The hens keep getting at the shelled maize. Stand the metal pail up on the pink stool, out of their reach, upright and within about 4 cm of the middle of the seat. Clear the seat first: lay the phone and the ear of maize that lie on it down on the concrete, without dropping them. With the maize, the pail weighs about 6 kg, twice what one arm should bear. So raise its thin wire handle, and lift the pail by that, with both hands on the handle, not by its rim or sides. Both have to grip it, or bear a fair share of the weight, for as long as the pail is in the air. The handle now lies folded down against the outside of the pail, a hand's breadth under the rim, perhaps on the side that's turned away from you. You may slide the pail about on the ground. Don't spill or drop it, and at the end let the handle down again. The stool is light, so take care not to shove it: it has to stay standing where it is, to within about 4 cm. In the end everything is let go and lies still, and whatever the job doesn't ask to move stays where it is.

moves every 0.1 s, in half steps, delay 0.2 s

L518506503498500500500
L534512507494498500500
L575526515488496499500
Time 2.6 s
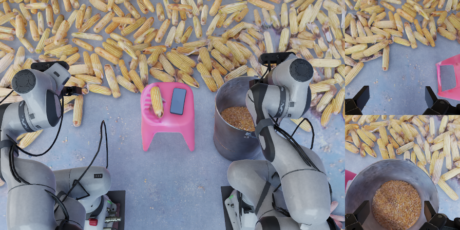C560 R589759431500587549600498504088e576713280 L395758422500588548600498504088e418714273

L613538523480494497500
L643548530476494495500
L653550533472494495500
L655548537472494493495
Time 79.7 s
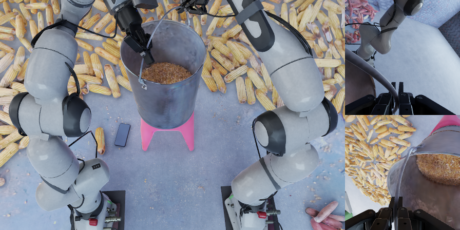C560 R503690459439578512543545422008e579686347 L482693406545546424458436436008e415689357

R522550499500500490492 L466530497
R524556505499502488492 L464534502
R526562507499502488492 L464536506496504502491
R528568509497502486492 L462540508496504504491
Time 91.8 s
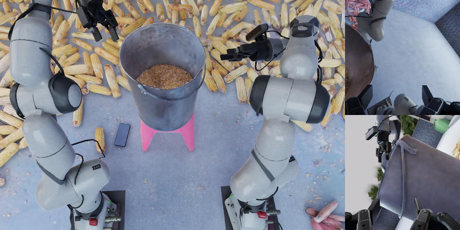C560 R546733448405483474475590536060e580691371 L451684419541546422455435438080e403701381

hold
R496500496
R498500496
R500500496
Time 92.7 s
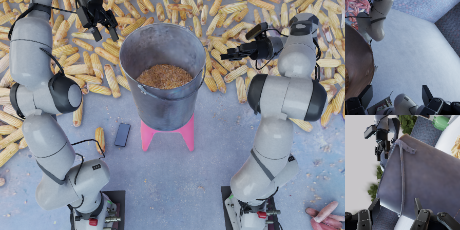C560 R546733449405485473475590535060e579692373 L451684419541546422455435438080e403701381

hold
hold
hold
hold
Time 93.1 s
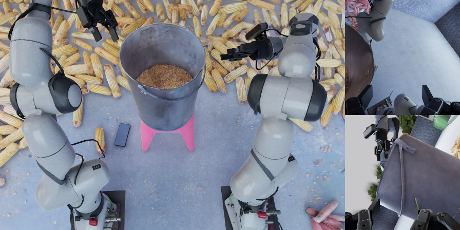C560 R546733448405485472476590535060e579692373 L451684419541546422455435438080e403701381

hold
hold
hold
hold
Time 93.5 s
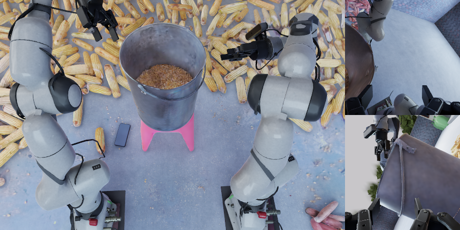C560 R546733448405485472476590535060e579692373 L451684419541546422455435438080e403701381

hold
hold
hold
hold
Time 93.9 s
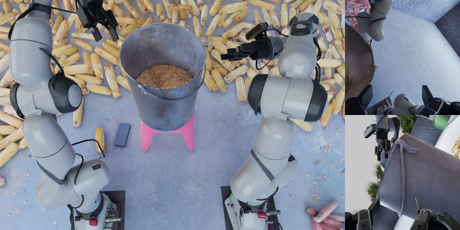C560 R546733448405485472475590535060e579692372 L451684419541546422455435438080e403701381

done
